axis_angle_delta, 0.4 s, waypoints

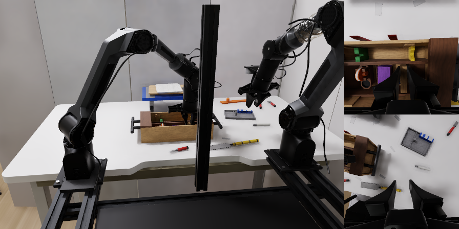R 231 -270 130, 32 9 -94, 27 -96 0, 31. L 280 -41 41, 26 -1 -96, -1 -100 1, 15. Camera -617 126 475, 91 -10 -40, -11 -99 0

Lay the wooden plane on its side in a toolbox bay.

right position: 0.0 0.0 0.0; rotation: -0.08 -0.41 0.91 0.1; gripper: 3.2
left position: 0.1 0.1 -0.1; rotation: 0.32 0.10 0.94 0.6; gripper: 2.8
